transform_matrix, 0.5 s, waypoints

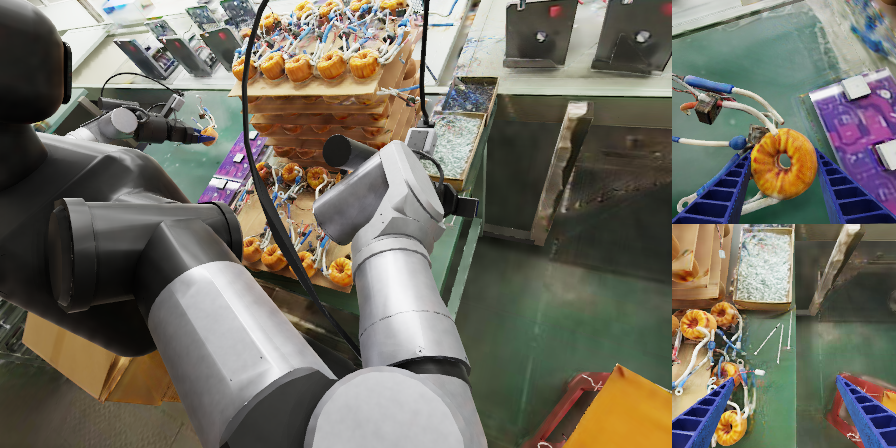R 292 -371 199, 58 2 -81, 3 -100 0, 103. L 469 459 91, 64 -17 -75, -30 -95 -4, 61. Camera -40 -526 746, 36 47 -81, 39 -86 -33
right matrix: 0.811 0.034 0.585 0.292 0.025 -0.999 0.023 -0.371 0.585 -0.004 -0.811 0.199; gripper: 0.103
left matrix: 0.710 -0.297 0.639 0.469 -0.249 -0.954 -0.166 0.459 0.659 -0.042 -0.751 0.091; gripper: 0.061

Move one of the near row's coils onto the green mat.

right matrix: 0.810 0.035 0.585 0.292 0.026 -0.999 0.023 -0.371 0.586 -0.003 -0.811 0.199
left matrix: 0.765 -0.045 0.642 0.530 -0.038 -0.999 -0.025 0.485 0.643 -0.005 -0.766 0.061; gripper: 0.020
